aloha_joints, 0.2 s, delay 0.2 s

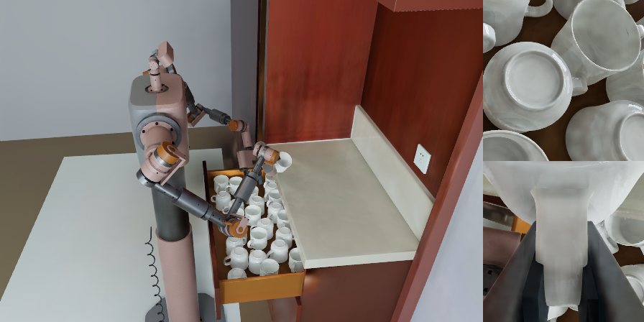R joints 139 -87 -128 -88 45 80 43, 476 33 309, 34 61 -71, 22 -79 -57, 9. L joints -107 -66 145 -105 -51 56 3, 413 102 162, 7 -70 -71, -81 -46 36, 78. Camera 111 -1554 1440, 12 82 -56, 99 -14 0
[-1.869, -1.148, 2.531, -1.841, -0.888, 0.981, 0.048, 1.00, 2.417, -1.526, -2.234, -1.543, 0.788, 1.393, 0.756, 0.12]

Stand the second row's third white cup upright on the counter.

[-1.873, -1.159, 2.534, -1.842, -0.842, 1.025, 0.140, 1.00, 2.533, -1.584, -2.319, -1.468, 0.713, 1.454, 0.700, 0.00]
